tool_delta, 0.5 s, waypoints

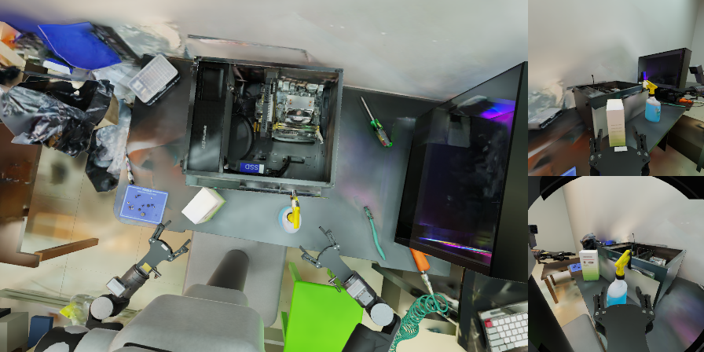R 138 867 -129, -68 9 73, 73 0 68, 70. L -251 875 -112, 68 8 73, 74 0 -68, 70. Camera 1028, 0 100 6, 100 0 0

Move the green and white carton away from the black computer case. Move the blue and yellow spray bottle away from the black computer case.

R501502549500500500493 L490502557503500499500
